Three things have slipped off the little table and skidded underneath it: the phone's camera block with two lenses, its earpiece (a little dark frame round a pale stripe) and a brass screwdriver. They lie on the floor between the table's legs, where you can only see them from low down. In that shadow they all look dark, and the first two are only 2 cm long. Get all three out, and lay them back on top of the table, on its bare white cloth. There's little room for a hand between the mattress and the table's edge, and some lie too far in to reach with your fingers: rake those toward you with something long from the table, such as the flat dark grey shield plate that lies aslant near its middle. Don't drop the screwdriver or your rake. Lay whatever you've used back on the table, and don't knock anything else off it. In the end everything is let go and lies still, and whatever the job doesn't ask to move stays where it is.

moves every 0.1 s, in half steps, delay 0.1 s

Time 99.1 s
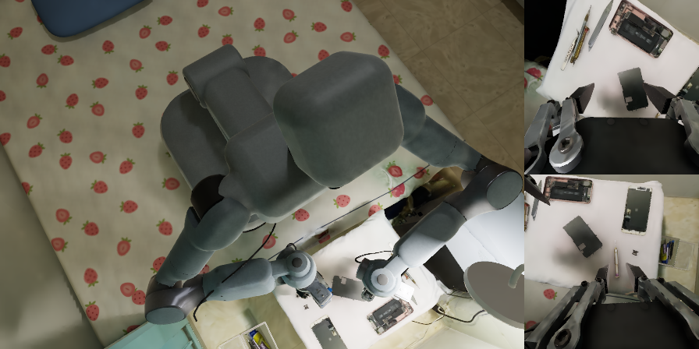C577 R542798218527592472427500432031e432733223 L590798227523597488454500411085e637704296

hold
hold
hold
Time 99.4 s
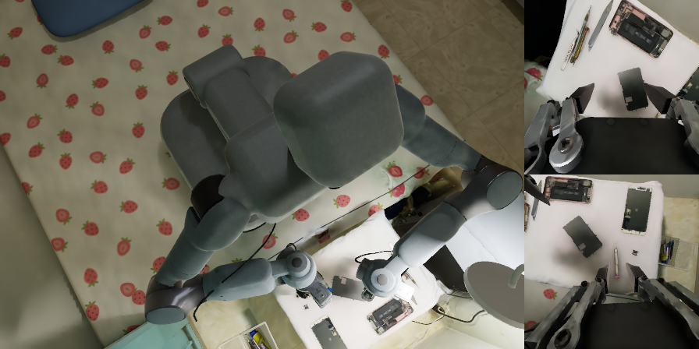C577 R542798218527592472427500432031e432733223 L590798227523597488454500411085e637704296

done
